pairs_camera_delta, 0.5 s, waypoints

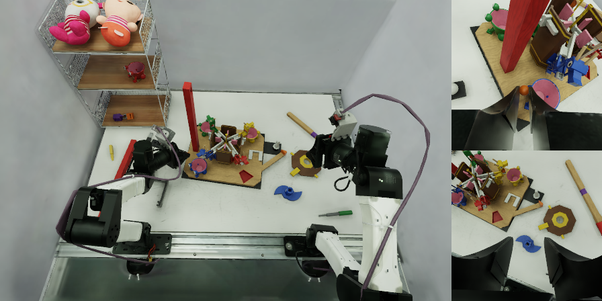R 284 3 767, -31 -38 87, 95 -21 24, 48. L -159 11 976, 66 -44 61, 75 34 -57, 15. Camera 953, 3 -51 -86

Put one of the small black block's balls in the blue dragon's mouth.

R: position x=+0 y=+0 z=+0 rotation rx=-0.1 ry=+0.1 rz=+0.1 grip=+1 | L: position x=+35 y=+25 z=-31 rotation rx=+19.7 ry=+2.5 rz=+16.2 grip=-15
